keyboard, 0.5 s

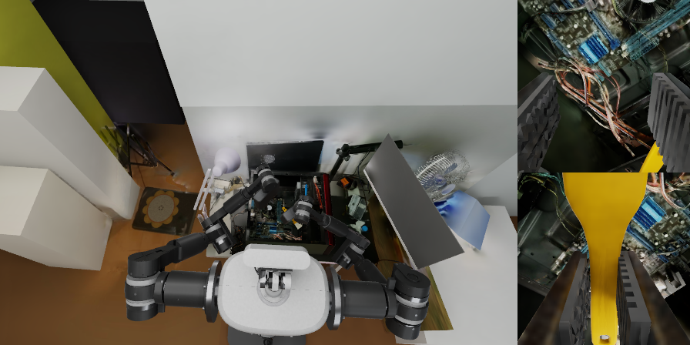R 148 1266 528, -12 98 17, -80 1 -59, 12. L 40 1240 578, 10 99 -9, 65 0 76, 40. Camera 1492, -1 85 52, 100 1 0

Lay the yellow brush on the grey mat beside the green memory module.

R> a46 f2 w7 k1 q11 x12 L> x1
